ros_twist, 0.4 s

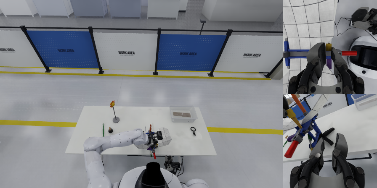R 310 -176 148, 99 13 2, 13 -91 -39, 27. L 377 -70 231, 12 -61 -78, -99 -17 -2, 11. Camera -101 44 1323, 70 2 -71, 3 -100 0

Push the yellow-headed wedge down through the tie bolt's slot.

right_twist: {linear: {x: 0.000, y: 0.000, z: 0.000}, angular: {x: 0.00, y: 0.00, z: 0.00}}
right_gripper: {position: 0.027}
left_twist: {linear: {x: 0.002, y: 0.001, z: -0.026}, angular: {x: -0.02, y: 0.01, z: 0.00}}
left_gripper: {position: 0.000}
